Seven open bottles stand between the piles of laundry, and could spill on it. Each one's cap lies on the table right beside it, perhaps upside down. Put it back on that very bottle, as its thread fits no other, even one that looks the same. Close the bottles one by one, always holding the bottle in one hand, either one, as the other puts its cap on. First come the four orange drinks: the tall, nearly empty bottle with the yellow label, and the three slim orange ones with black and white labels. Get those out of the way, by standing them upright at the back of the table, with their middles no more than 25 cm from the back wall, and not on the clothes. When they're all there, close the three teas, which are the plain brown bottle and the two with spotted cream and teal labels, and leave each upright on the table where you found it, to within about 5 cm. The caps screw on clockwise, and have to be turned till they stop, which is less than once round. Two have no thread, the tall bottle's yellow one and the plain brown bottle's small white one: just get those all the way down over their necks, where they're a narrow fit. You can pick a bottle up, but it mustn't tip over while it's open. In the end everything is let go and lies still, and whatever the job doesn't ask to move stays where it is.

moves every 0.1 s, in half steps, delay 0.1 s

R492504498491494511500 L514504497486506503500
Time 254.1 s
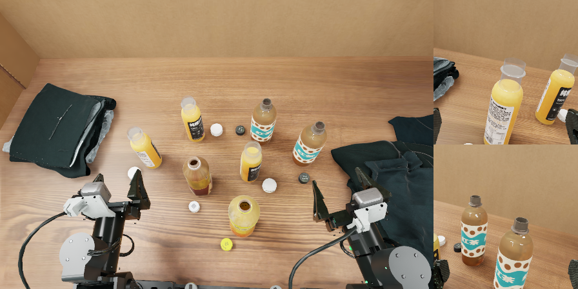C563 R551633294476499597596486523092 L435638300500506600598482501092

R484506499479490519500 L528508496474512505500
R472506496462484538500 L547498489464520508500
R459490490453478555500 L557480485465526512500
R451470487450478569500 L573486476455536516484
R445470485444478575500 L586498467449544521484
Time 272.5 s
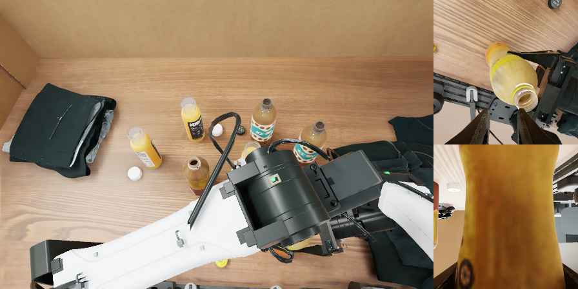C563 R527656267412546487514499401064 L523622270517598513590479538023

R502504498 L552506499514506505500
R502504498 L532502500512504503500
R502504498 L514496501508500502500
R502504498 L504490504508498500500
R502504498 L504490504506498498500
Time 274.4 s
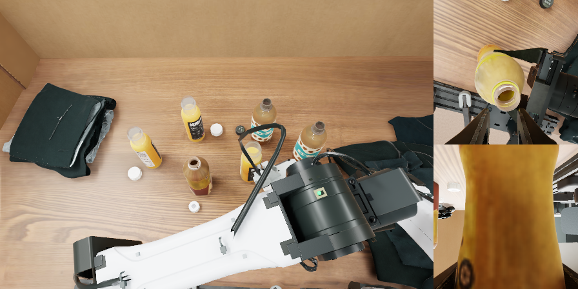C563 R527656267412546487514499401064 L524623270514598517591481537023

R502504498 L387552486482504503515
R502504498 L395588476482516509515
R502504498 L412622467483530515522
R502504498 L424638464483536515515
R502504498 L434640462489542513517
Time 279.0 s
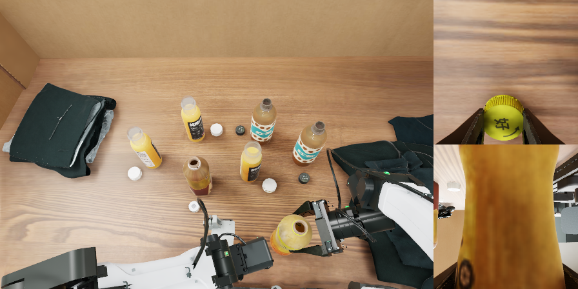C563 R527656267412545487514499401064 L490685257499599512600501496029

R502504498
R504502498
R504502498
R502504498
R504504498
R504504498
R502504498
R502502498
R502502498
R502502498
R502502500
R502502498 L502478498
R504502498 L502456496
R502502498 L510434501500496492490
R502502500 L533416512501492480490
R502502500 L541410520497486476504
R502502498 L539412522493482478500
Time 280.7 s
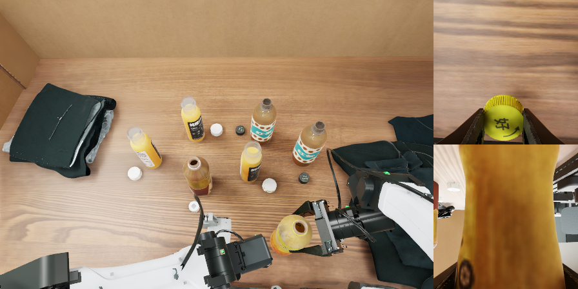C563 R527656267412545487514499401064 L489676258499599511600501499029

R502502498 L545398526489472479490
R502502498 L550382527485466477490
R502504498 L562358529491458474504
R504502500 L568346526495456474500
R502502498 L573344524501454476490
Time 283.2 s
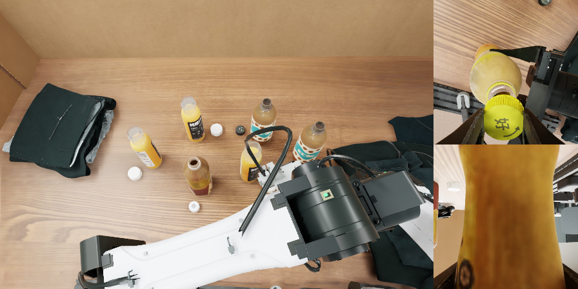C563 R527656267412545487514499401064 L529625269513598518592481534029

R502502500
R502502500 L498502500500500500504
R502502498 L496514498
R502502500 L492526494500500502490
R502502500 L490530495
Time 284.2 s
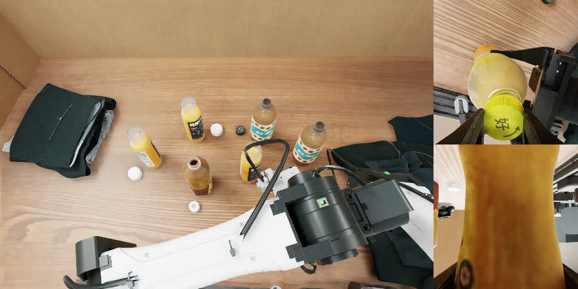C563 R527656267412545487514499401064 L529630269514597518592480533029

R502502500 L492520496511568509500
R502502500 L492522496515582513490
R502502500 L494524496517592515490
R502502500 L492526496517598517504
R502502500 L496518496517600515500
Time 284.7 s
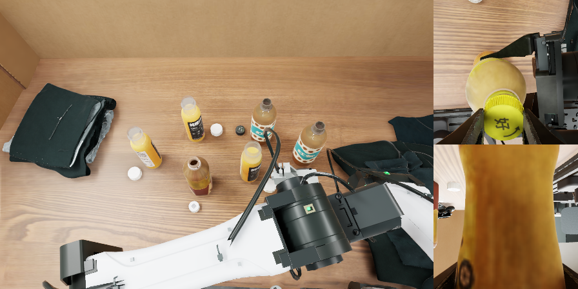C563 R527656267412545487514499401064 L530632269520596519597482486029

R502502498 L496510496517602511490
L498510494515606511490
R502502498 L500512494513606513504
R502502498 L500512494509604516500
R502502498 L500514494507600518490
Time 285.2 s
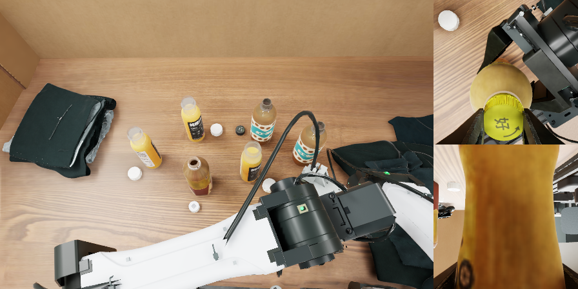C563 R527656267412545487514499401064 L530632268523596516574493433029

R502502498 L500514494501596522490
R502502498 L502514496497588524504
R502502500 L502514498493572524500
R502502500 L500514498491558521490
L500514498491540513490
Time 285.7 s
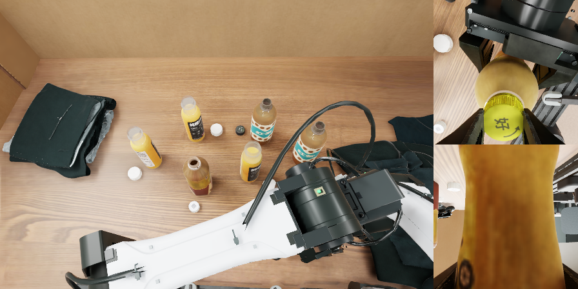C563 R527656267412545487514499401064 L531633268513599508535503406029

L500514496492524506490
R502502500 L500514496492514504504
R502502500 L500514496492508504500
L500514496492506504490
L500514496492504502490
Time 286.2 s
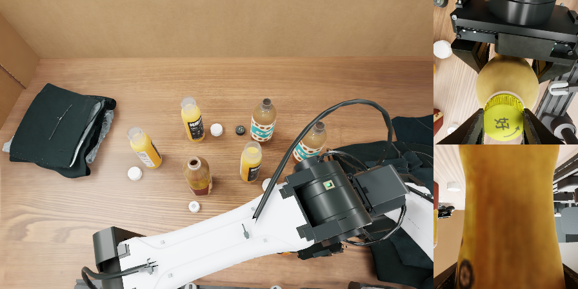C563 R527656267412545487514499401064 L531633268512599506526503403029

L500514496492502502504
L498514496494502502500
L498514496496500504490
L498514496
L498512496498500504504
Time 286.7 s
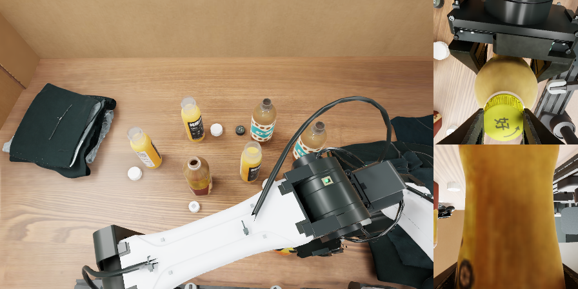C563 R527656267412545487514499401064 L531633268513599504525501403029

L498512498
L498512496498500504490
L498510496498500504527
L498508498498500504527
L500498498500500502516
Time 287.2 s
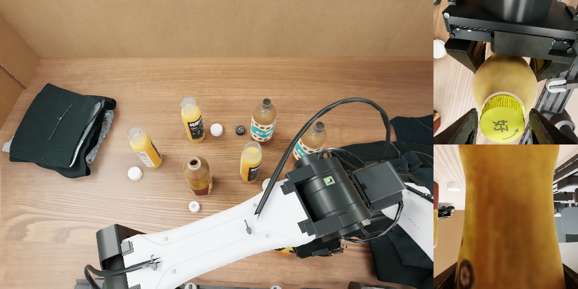C563 R527656267412545487514499401064 L530635268510600502524500403047

L500476502504500494500
L502446502505500488500
L502424504507500484500
L503404514511490473500
L499398522512482467500
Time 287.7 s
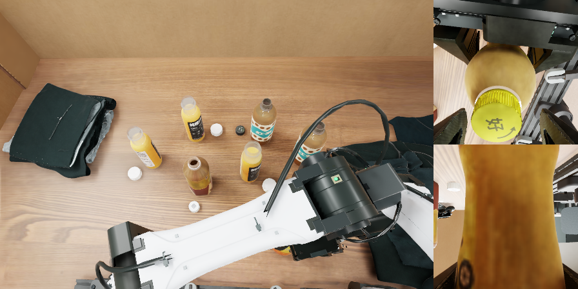C563 R527656267412545487514499401064 L529633267507600500524498403055

L478400539514458461500
L463390554517438453500
R502502500500498496529 L442402569525420447509
R502502500500498496529 L428426580531410450509
R500496502500500500518 L417472589540410458517
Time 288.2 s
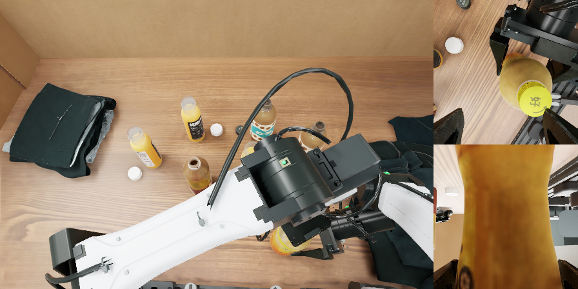C563 R529659266415551484517497401091 L524624277528595514554496416063

R490484509503504510500 L413502595548410463513
R505474514505506512500 L405524595552414467515
R519466517505506512500 L403528597556414467509
R533460522507504512500 L405524591558418467500
R542462528515500509500 L408516585556422465500
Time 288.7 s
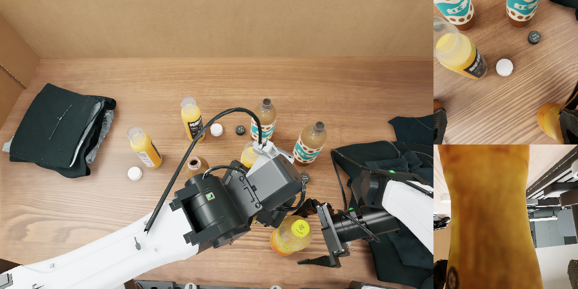C563 R532656266414548483514492401091 L512638293532578554586500450084

R545464526518498505500 L422498568546436469500
R549466523518498503500 L433484554539446474500
R551464523528494498500 L456462536529464480500
R553464521538492496500 L469450524521474483500
R549462521559484487500 L479442519519482485500
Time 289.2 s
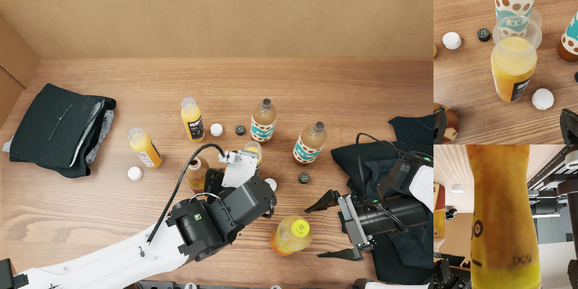C563 R541650269414549487514498401091 L503646301522566572596499472084

R543460520579478478500 L485442517517486483500
R539454516595470471500 L485444515515488485500
R537450512598466467500 L487446515515488485500
R532452508596458463500 L489456513511490487500
R530452504594452461500 L494474508508494492500
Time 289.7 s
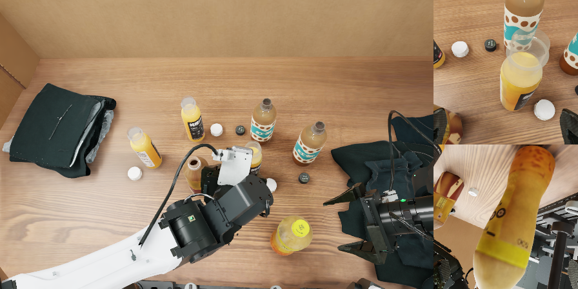C563 R549644271425566502531539413091 L502642302522561576597496476084

R526452501590446457500 L498486504504496496500
R524454499586440455500 L500494500
R518456493582434454500 L502496500
R514458491577430452500 L504496498
R507462486574424452500 L504498498
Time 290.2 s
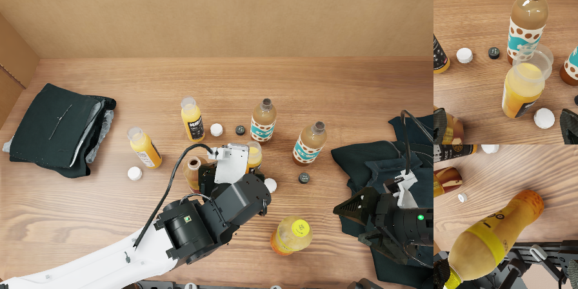C563 R554637269445581520573558464091 L501640303521558579597494479084

R503464484571420450500 L504496498
R493470480568416452500 L504498498
R485472477566412452500 L504498500
R473478473562408459500
R464486470560404463500
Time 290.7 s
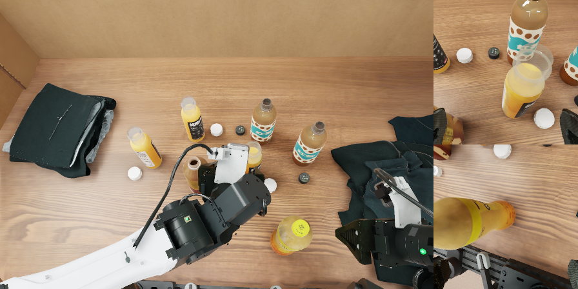C563 R554634265460586531591533526091 L501640303521558579597494479084

R446502469561404473500
R432520468561406483500
R421532486562426507500
R414532507562446529500
R419522514548464539500
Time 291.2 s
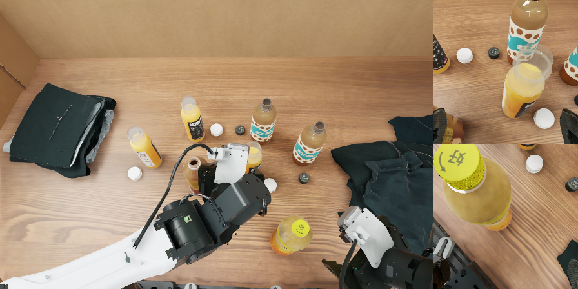C563 R545640262454578542568500574091 L501640303521558579597494479084

R426508510534476544500
R446494501518486537500
R462488494508490528500
R472484494505492520500
R478486493505492516500
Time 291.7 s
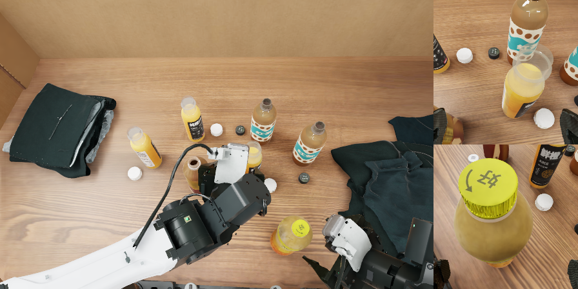C563 R539643264442566548562498579091 L501639303521558579597494479084

R480488493503492514500
R482488493503492514500
R484490495503494512500
R488494495502496508500
R494496498
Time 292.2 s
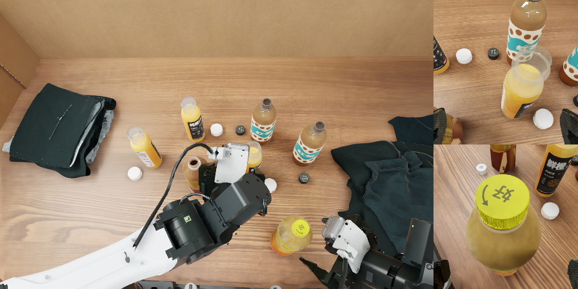C563 R536642264437562547560500580091 L501639303521558579597494478084

hold
hold
hold
hold
R488510507
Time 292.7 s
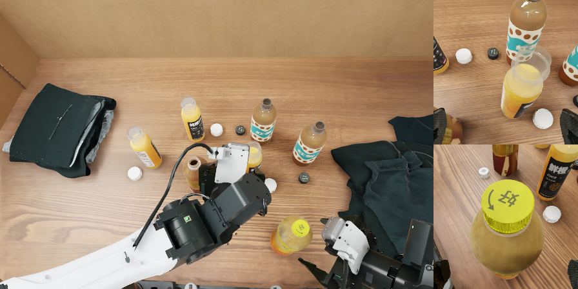C563 R536641264436561547559500581091 L501639303521558578597494478084

R475518513
R467532514490506501500
R473546523480518501500
R488550529480526497500
R496544530484528495500
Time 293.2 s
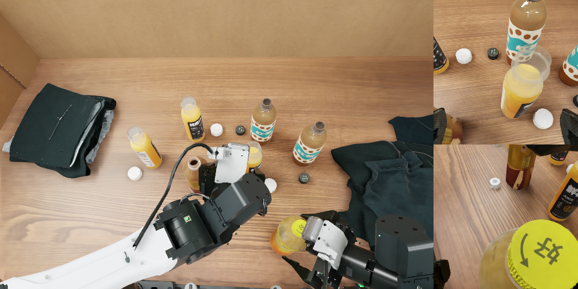C563 R526645266430557543551497586091 L501639303521558578597494478084

R507530526490526495500
R513518519492520494500
R515510515496516494493
R511506513500510494493
R511506511500508494492
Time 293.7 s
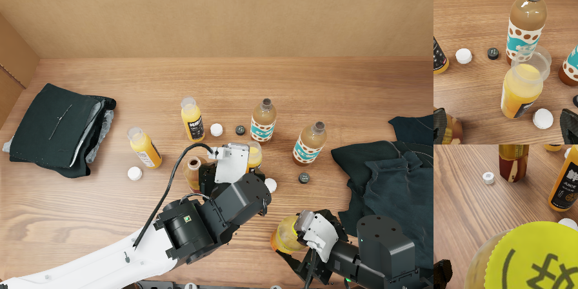C563 R526648268434560545557501582085 L501639303521558578597494478084

R509504512500506494495
R506504508500506496494
R504500506
R502498504502502498469
R500498502502500500470
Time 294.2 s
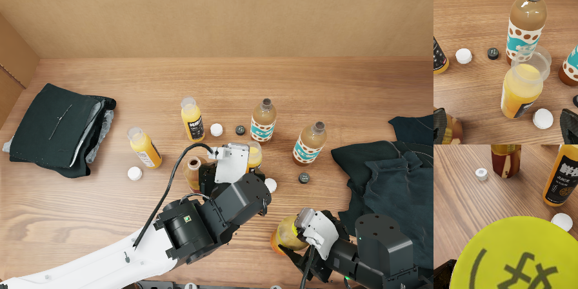C563 R528649269437562547560501580067 L501639303521558578597494478084

R500496500502498500482
R500498500502498500482
R498476500502498500483
R498456500
R511440515502504500490
R522428531506506502490
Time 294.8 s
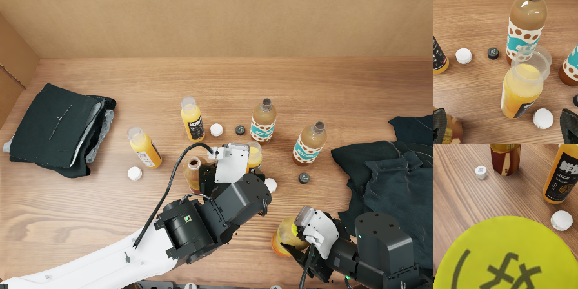C563 R528647269438564546561502579066 L501639303521558578597494478084

R541420556508510504490
R550416567508506506490
R560406581512500505490
R565400585516496505490
R569396590520492505490
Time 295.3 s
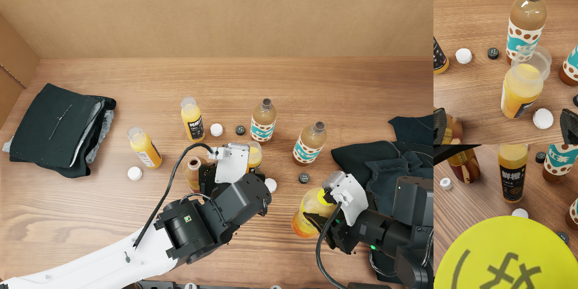C563 R544636285448567553574505567065 L501639303521558578597494478084

R573396592520490505490
R577404596520488503490
R581410598520488503490
R584422602520488503490
R584434608520488503490
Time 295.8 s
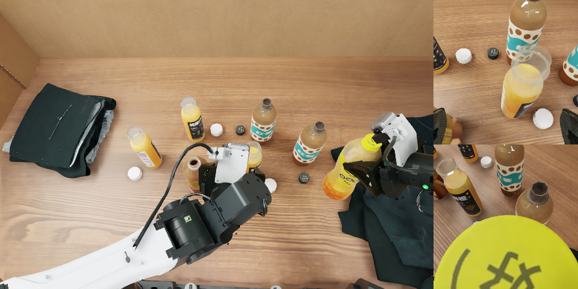C563 R563624306448567553575506566065 L501639303521558578597494478084

R569450620518488503490
R555460629516486503490
R528470639514486505490
R508478644512484505490
R486492643510484507490
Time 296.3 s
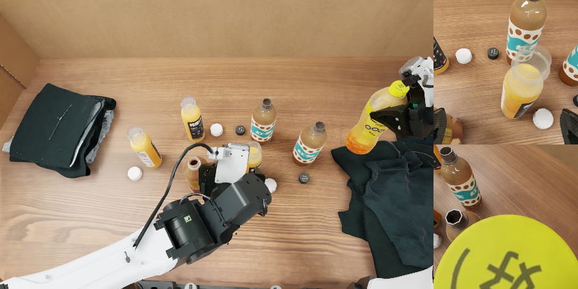C563 R576622334445566552570502571065 L501639303521558578597494478084

R480504643510486507490
R478520639508490508490
R477528637506492508490
R477534627504496508490
R479538621504500508490
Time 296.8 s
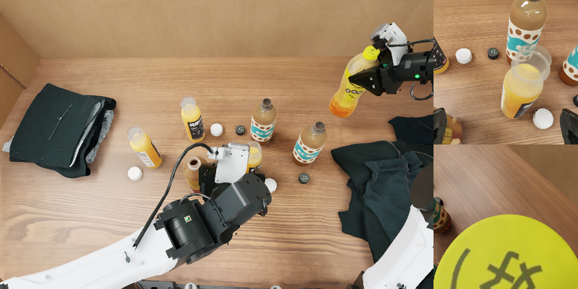C563 R573632364441564549564501577065 L501639303521558578597494478084

R481534595502504506490
R484528577502506506490
R489522547502506506490
R493520526504504506490
R496520506
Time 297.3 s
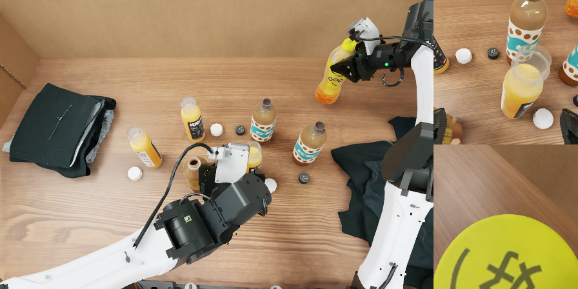C563 R571642379442563551566500575065 L501639303521558578597494478084

R494528492496500506490
R494510492
R494498494
R494498492
R493498490
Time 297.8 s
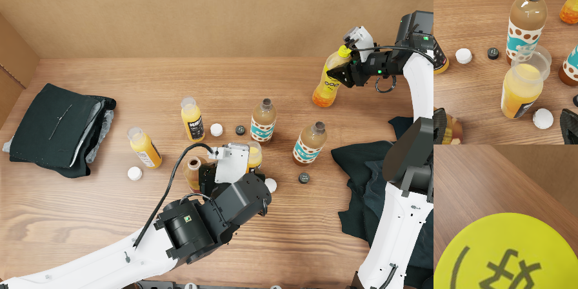C563 R571649380441562552567501574065 L501639303521558578597494478084

R496498492
R494498492
R496496492
R496498492
R496498492
R496496492
R496498494
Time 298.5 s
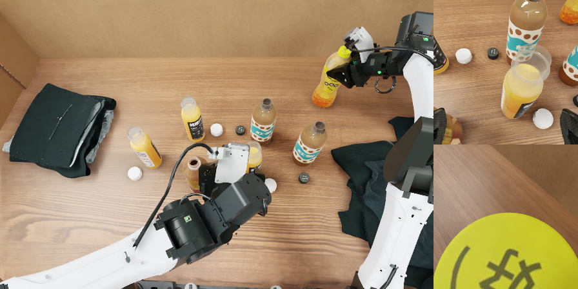C563 R571649380441562552567501574065 L501639303521558578597494478084

R496498496
R498498496
R498498496
R498496498
hold
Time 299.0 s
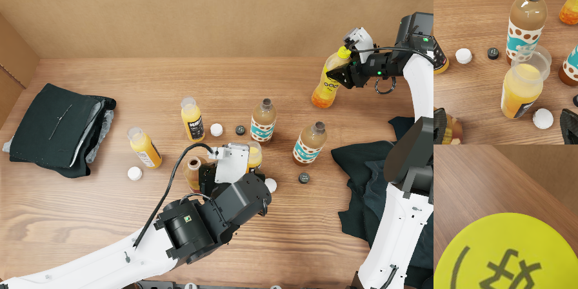C563 R571649379441562552566501575065 L501639303521558578597494478084

hold
R500496502
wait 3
R500496502
R500490502502500500527 L512498491503508510500
R500482502502500500527 L523496485503514518500
R502474504504500500518 L533510486501510522500
R503464510506500498500 L534526490501502520500
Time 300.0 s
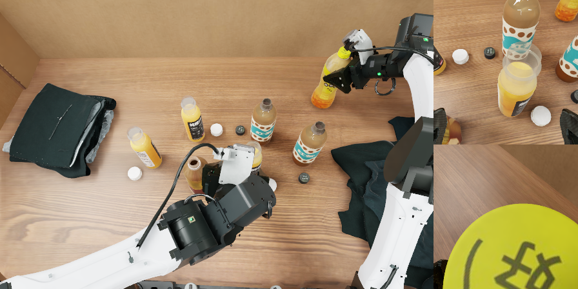C563 R570649378440563550566505575091 L504639302522559578597497474084

R516456501508500498500 L525544509499492514500
R530454492510500497500 L513552525498486506500
R545452476508500498500 L506540536500486496500
R562430467512500495500 L500530538500488494500
R567418472516500495500 L492516529500492496500
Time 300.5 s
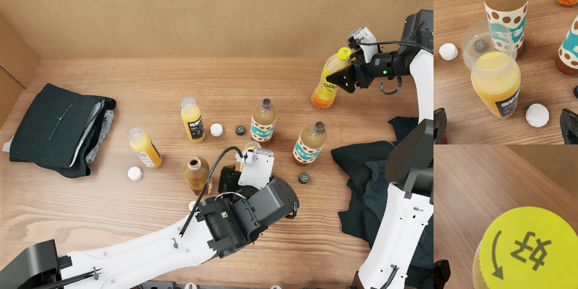C563 R573646372438564545566512574091 L511648305518561578597502476084

R557410481524498493500 L491514513
R534428494524496493500 L492510502
R516452501518496493500 L492510500
R510464505516496493500 L492510500
R510468507514498495500 L490510501
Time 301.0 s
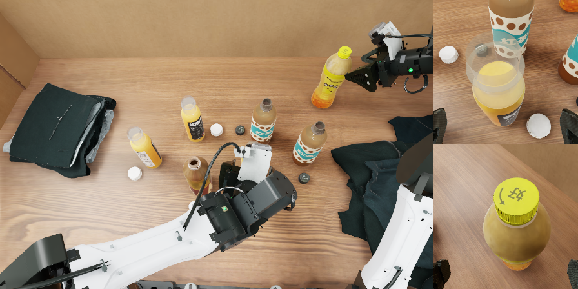C563 R579637370439563548566507574091 L511648307517560578597501478084

R510476505512498495500 L492510500
R510478505512500495500 L492510498
R510484503510500495500 L494510498
R508486502508500498500 L494510498
R506492498 L496506498
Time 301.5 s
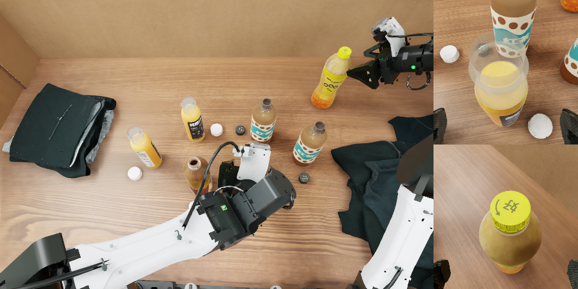C563 R580635370440562551566502575091 L510649307517561578598501478084

L496504498
R500504498
R500504498
hold
hold
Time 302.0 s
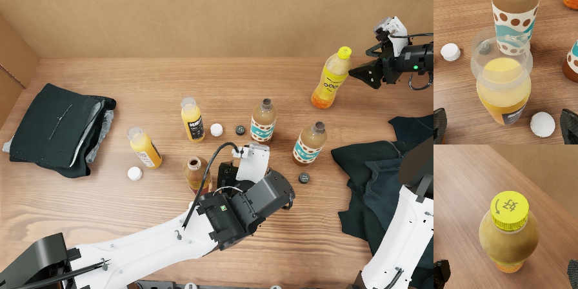C563 R580635370440561551566502575091 L510650307516561577598502478084

hold
L503506514
L506514530
L508528542
L512536545
L514532539
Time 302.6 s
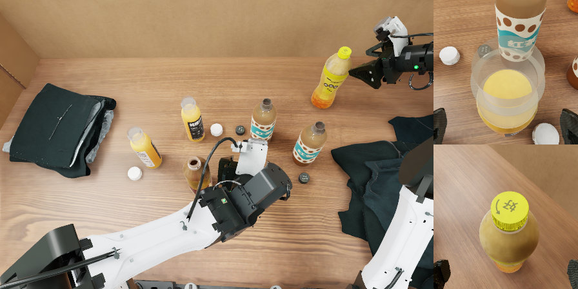C563 R580634370440561551566502575091 L510652312516561578598500480084

L516524533
L515506521500504500495
L515496511502504500495
L517486509504502498491
L514486507504502498493
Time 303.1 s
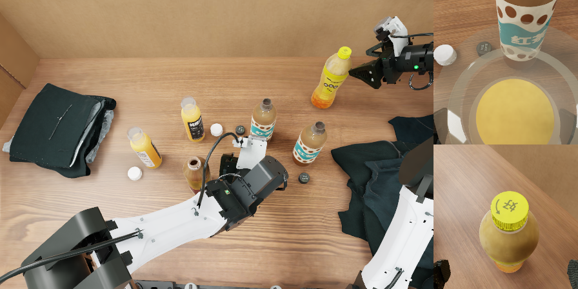C563 R580634370440561551566502575091 L510658316515562577598502479079

L514486507502502498491
L514486507502502498493
L514486507502502496491
L510490503502500498493
L506496502502500500468
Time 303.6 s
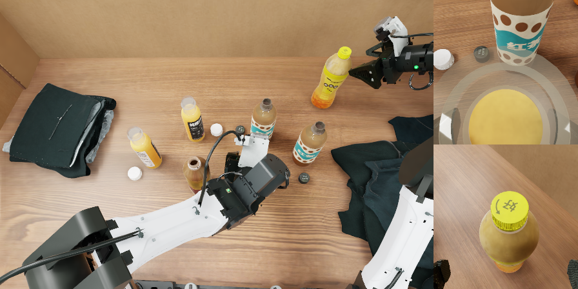C563 R580634370440561551566502575091 L511657317516562577598502479064

L504498502500500500470
L500498500500500500482
L500498500500500500482
L500474500500500500482
L500448498
L489426489
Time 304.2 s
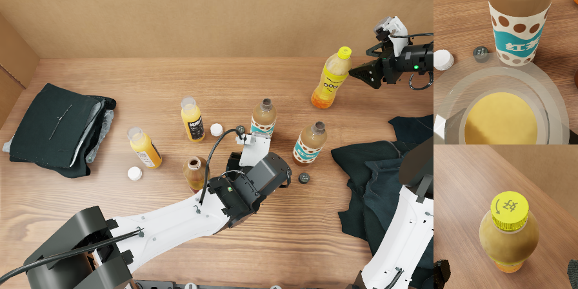C563 R580634370440561551566502575091 L511657317514564575597505478051

L481404481508498492490
L468388460511500485490
L461380442515502481490
L453402416513510483490
L441438401509514489490
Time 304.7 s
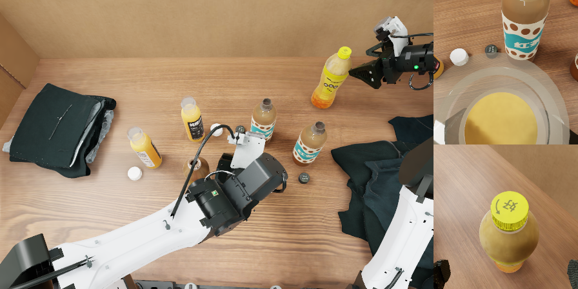C563 R580634370440561551566502575091 L505642307519564575596503474051

L426472400506518496490
L421484404506518496490
L415492410506518496490
L413500415506518494490
L416520432506510496490
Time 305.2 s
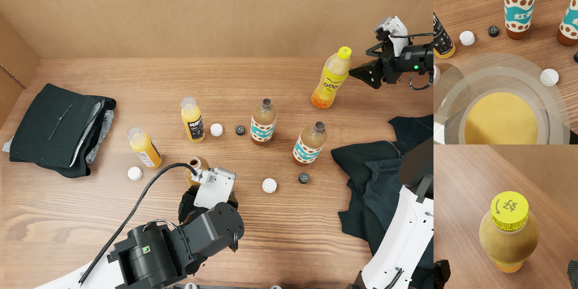C563 R580634370440561551566502575091 L489639286530563572592502460051

L419538446504500496490
L436550471504492498490
L445552491506486496490
L466546504506486496490
L478544505506488496490
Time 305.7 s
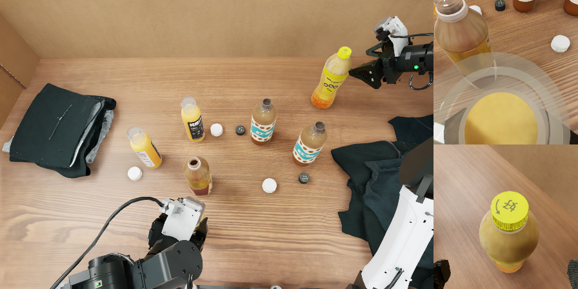C563 R580634370440561551566502575091 L477649278531564571591502458051

L488536507506490496490
L488538507506492498490
L490534507506492496490
L488532507506492498490
L488522505506494498490
